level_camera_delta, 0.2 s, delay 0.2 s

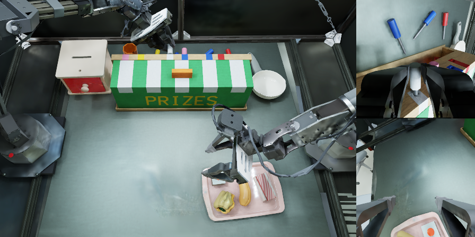R 77 625 190, -76 65 -5, 21 31 93, 63. L -22 654 587, 64 76 -4, 77 -64 1, 14. Camera 770, 0 90 44, 100 -1 0

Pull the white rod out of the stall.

R500500500 L500498515500500500486
